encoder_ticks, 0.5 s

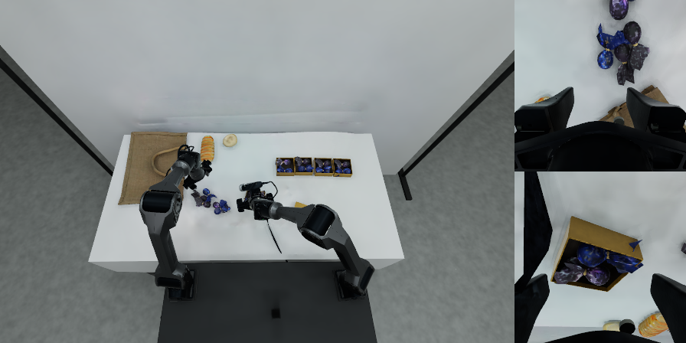R joints 50 127 -76 -44 27 80, 329 44 68, 49 14 -86, -21 98 4, 99. L joints -6 117 -79 5 50 -60, 406 274 116, 13 4 -99, -77 64 -8, 66. Camera -116 29 1141, 48 0 -88, 0 -100 0
2619,3487,1182,1548,2360,2961,99,1975,3375,1151,2109,2617,1371,66

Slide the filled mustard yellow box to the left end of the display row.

2683,3565,1016,1616,2609,3148,100,1975,3375,1152,2109,2617,1371,67
